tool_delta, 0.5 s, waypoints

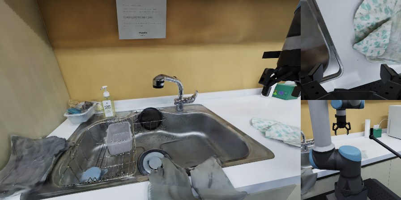R 487 146 378, 0 100 -1, 98 0 -21, 85. Camera 342, -2 36 93, 100 4 0

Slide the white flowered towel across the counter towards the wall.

R543601603500500467500
